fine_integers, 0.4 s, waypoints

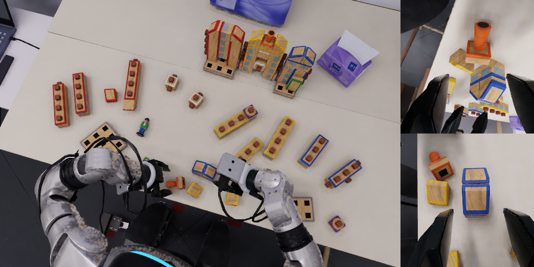R 274 -12 80, -4 70 -72, 100 3 -3, 49. L 200 98 75, 21 -44 -88, 82 56 -9, 55. Camera 137 -22 857, 26 12 -96, 43 -90 0
27429,-1210,8004,-17379,-17775,-6780,4863,20023,9799,7506,12403,24103,-4239,5480

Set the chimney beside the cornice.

27455,-1242,7975,-17353,-17747,-6720,4904,20269,9764,6241,13530,23183,-3549,5512
